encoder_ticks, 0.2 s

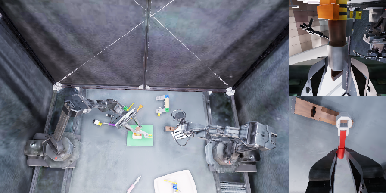R joints -20 -8 47 -9 48 54, 107 -231 58, 12 0 -99, 39 -92 5, 11. L joints 44 36 22 -93 89 -32, 110 34 129, -70 -71 3, 72 -70 0, 30. Camera -214 17 1256, 43 -1 -90, 2 -100 3
1825,1962,2580,1951,2593,2659,11,2543,2458,2298,987,3064,1683,30

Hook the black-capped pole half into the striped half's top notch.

1825,1960,2578,1951,2591,2656,0,2542,2469,2302,992,3050,1699,0
